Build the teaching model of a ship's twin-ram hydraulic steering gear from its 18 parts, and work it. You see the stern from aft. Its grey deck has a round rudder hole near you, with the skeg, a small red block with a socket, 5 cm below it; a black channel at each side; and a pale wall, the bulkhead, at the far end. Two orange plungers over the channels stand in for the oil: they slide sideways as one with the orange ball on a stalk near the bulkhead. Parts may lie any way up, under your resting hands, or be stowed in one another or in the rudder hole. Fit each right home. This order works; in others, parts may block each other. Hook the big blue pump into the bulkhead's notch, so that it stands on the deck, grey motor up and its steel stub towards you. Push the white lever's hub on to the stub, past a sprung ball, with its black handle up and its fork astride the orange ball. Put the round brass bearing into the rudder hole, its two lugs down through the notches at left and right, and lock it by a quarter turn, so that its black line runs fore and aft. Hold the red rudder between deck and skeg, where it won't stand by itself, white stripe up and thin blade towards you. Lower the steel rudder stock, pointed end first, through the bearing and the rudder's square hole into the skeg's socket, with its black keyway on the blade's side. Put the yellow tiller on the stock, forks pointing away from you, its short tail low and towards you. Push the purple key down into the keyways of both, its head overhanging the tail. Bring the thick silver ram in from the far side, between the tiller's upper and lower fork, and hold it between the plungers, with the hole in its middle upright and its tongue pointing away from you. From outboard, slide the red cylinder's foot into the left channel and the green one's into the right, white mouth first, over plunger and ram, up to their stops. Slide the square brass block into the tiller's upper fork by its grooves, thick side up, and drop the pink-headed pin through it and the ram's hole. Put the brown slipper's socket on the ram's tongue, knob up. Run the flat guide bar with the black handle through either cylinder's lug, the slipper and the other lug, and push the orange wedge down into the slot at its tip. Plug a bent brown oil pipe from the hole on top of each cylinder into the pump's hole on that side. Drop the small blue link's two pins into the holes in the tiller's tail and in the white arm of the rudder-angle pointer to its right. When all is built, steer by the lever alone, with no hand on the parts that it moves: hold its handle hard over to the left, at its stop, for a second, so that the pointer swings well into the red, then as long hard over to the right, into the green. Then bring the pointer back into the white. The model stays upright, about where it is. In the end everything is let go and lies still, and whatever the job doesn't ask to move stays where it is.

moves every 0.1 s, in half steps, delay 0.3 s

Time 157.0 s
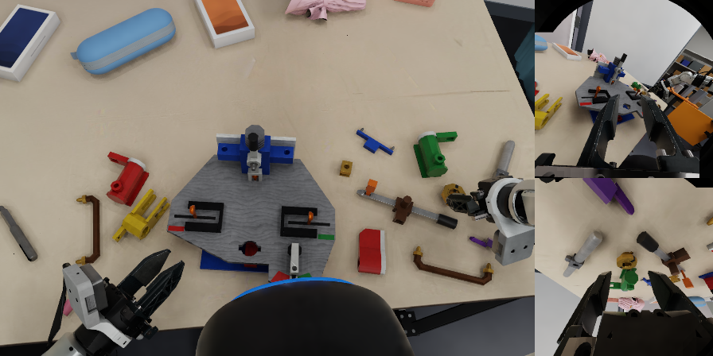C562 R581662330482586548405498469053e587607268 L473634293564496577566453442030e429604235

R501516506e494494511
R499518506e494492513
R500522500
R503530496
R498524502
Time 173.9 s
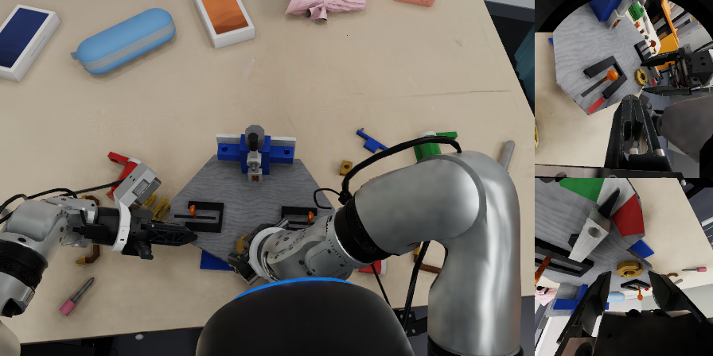C562 R496652304465586537426499433054e541576287 L477648305584553507546435439000e434607261

R555462482477524493500 L503464505540530516514
R565470485471530490500 L503464505540530516505
R574484492469534489500e561498481 L503466507540528516505
R579492501469536489500e563510487 L503466507540528516500
R580504505469534489500 L503466507540528516507
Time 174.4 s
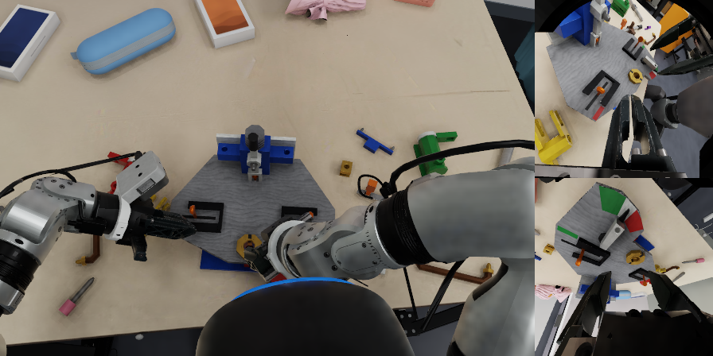C562 R505642301471589534418496443054e550570282 L477642305579561505537459416007e433603260

R579512509469534489500 L503466505540530518506
R581524512469536489505 L503466505540528518507
R581532514469536489505 L503466507540528518505
R551524507479524493500e531534511 L501476506529520510500
R547528509480524495500e530540514 L503476507527520510508
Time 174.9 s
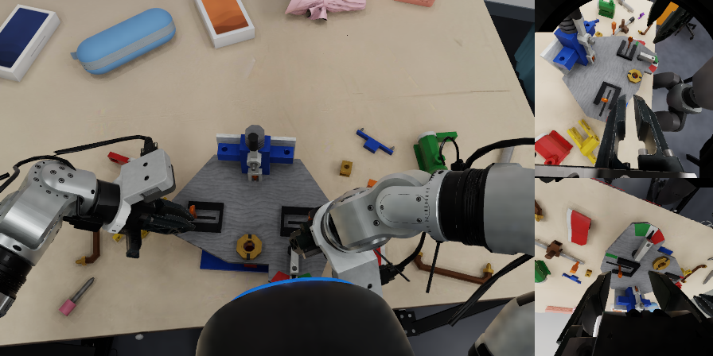C562 R522642303485597521406492468056e561572280 L477636306573568507522487403012e433600259

R547532511480524497500 L503474507531520512507
R536522513486518496500 L501478506527516512500
R537532511484522496500 L501478506527518510507
R541544510480526495500 L503476507531522512507
R535540507482524497500e510540518 L501476506527518510500
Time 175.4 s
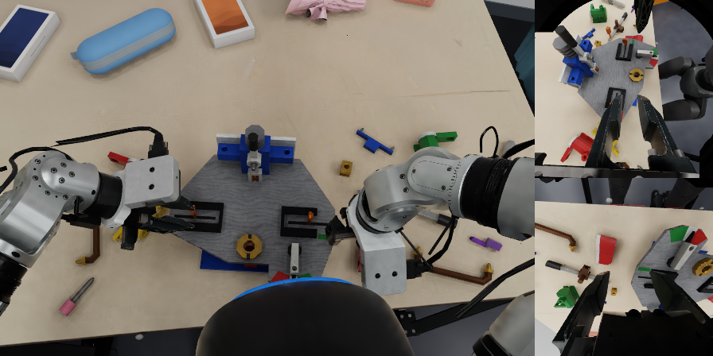C562 R535649306493600507401494488058e567579282 L478633306568573510507507401021e433598258

R529544508482522497500e510546518 L503476507529518512505e498504498
R523546507484522498500 L503478507529518512505e498504498
R519542511486520498500 L503478507529518510500
R505518509494512501500 L503476507531520512500
R497502506497506504500 L503474508534524513500
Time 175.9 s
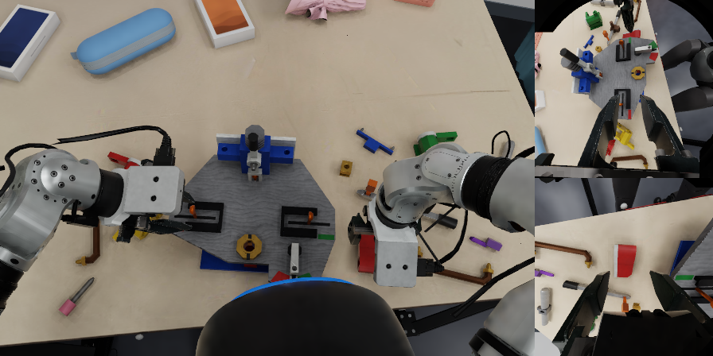C562 R543659307498600495400499505058e568586285 L478630306564576513494522403030e432597257

R494496501 L503474508538526516500
R494498499 L503474508540528516500
R494498499 L505474509542528518500
R494498499 L506474511542528518500
R494498499 L506476511542528518500
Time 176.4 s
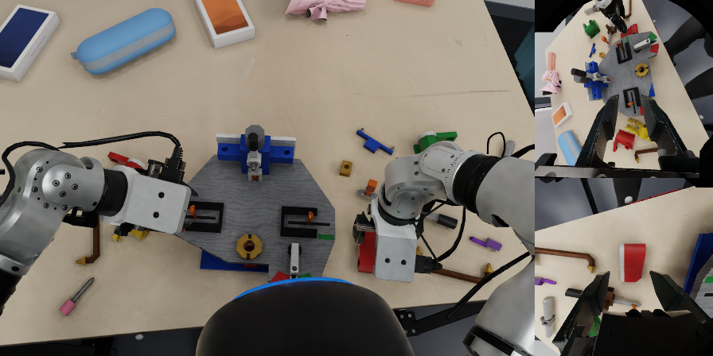C562 R546663308500600491401501511058e567590287 L479627306560578519475540412032e432597256

R496498499 L505478511540528516500
Re507508497 L506478511540528516500
Re507508497 L506480511540528516500
L508482513540526516500
L508482511542528516500
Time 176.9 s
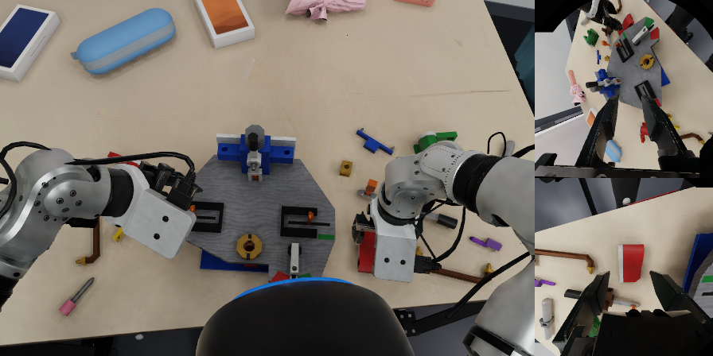C562 R545663308498599490401499512058e567590287 L480623308555578529450558436032e432597256

L510486512540526516500
L510488512540528518500
L510490514540526518500
L512490514538528516500
L512492514538528516500
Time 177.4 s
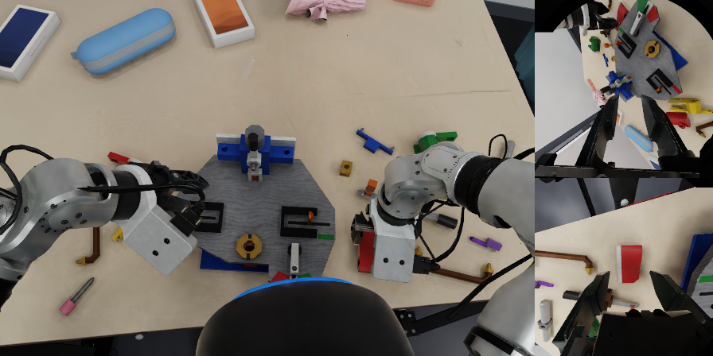C562 R545663308498599490401499512058e568590287 L482621309553576539434565462032e432597256

L514492516538528516500
L506494513527516510500e501516508
L503494508516508504500e501512506
L501490506508502501500
L501488504506500501500
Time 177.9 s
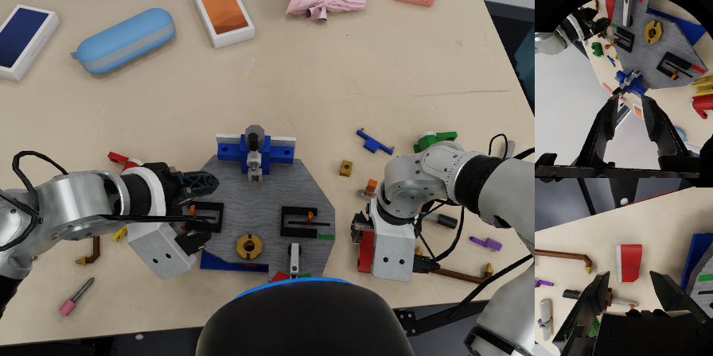C562 R545663308498599490401499512058e568590287 L484621311553571547422562494032e432598257

L501490504
L501490504
L499492504
L499494504
L500496502
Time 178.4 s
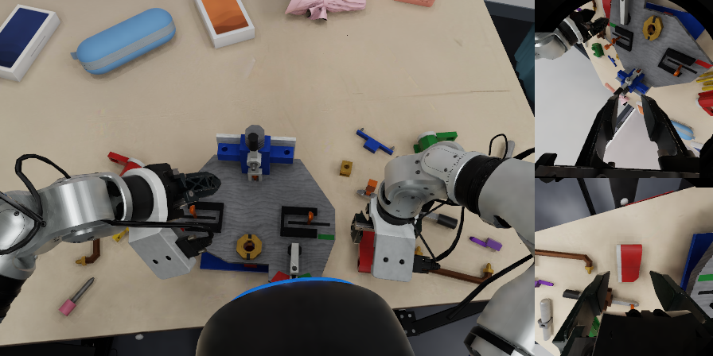C562 R545663308498599490401499512058e568590287 L484621312553570548421561498032e432599257

hold
hold
hold
hold
R498516498
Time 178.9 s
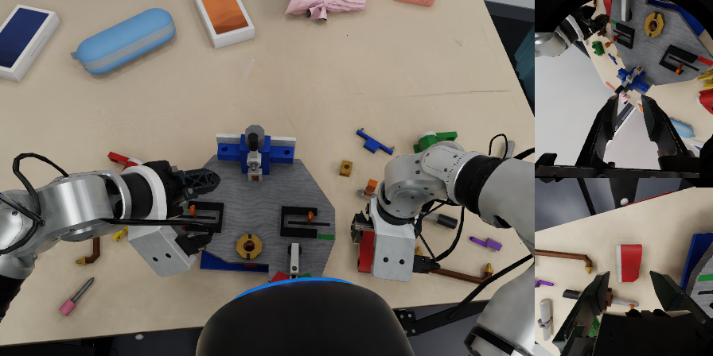C562 R545663308498599490401499512058e568591287 L484620312553569549421562498032e432599257

R498528498
R498532500
R497524504
R499518506
R499516504
R499516504
R497516504
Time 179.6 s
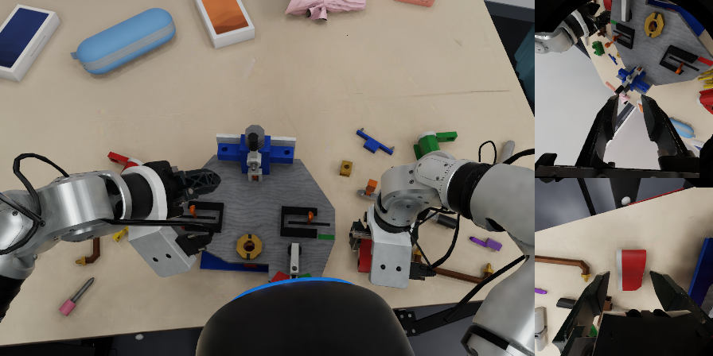C562 R545669307498599489401500512058e567593288 L484620312553569549421562498032e432599257

R497516504
R497510504
R499506504502500498460
R499502504502500498460
R500500502502500498460
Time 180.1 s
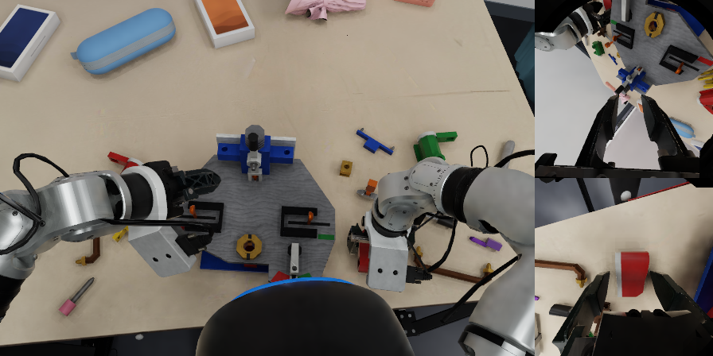C562 R545672306498599489401500512058e567595289 L484620312553569549421562498032e432599257

R500500502502500500461
R500500502500500500461
R500500502500500500460
hold
hold
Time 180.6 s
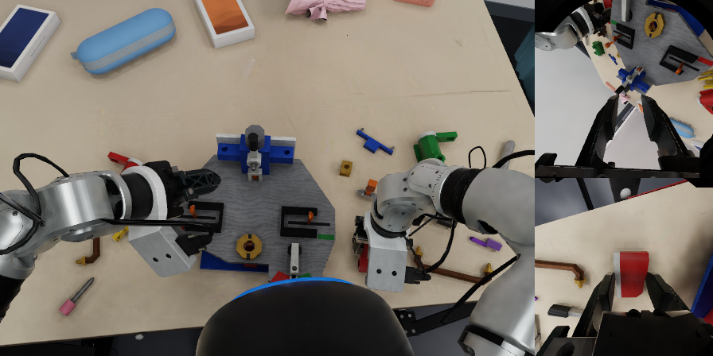C562 R545672307499599490401500512041e566595289 L484620312553569549421562498032e432599257

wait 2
R500478500
R500456500
R486434498495510507490
R475426494490518515490
R471434494488520516490
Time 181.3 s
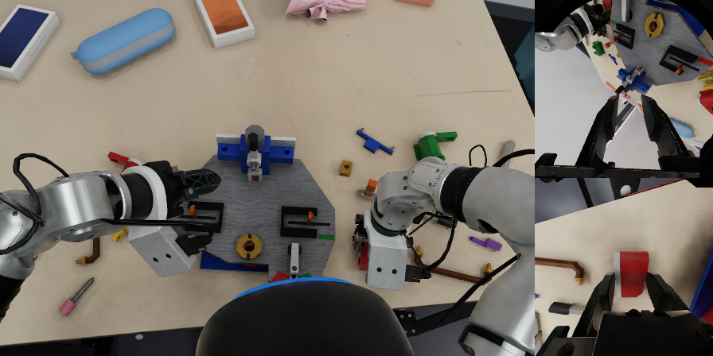C562 R545669308499600492401500512041e567594289 L484620312553569549421562498032e432599257

R464436499488524516490
R456434500485528518490
R457440502487526518490
R451442503487526520490
R445440506487530520490e501494496
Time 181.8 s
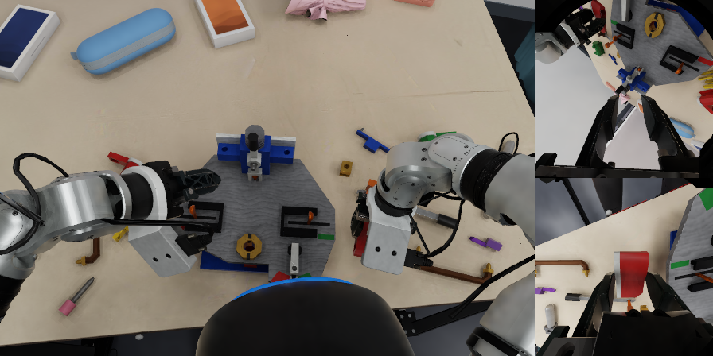C562 R539655308488598486404492527041e568588286 L484620312553569549421562498032e432599257

R450450507491524519490e500496498
R440448510491526523490
R434450507489528523490
R444456508491524519490
R440458508489526521490
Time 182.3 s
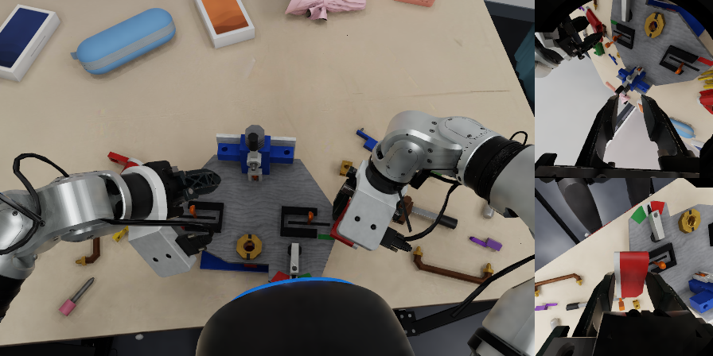C562 R530645309474595481413485546041e567586285 L484620312553569549421562498032e432599257

R430456508489528523490
R442462508491522519490
R438462509491524521490
R430462510488528525490
R415458514488536529490
